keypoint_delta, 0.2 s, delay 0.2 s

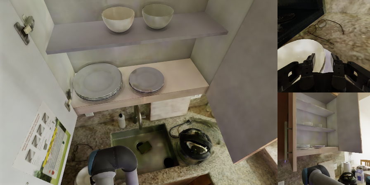R -324 1229 277, -66 49 56, 71 16 69, 34. Camera 1455, 0 76 65, 100 0 0

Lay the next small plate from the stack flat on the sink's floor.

R511491492503500502496498496
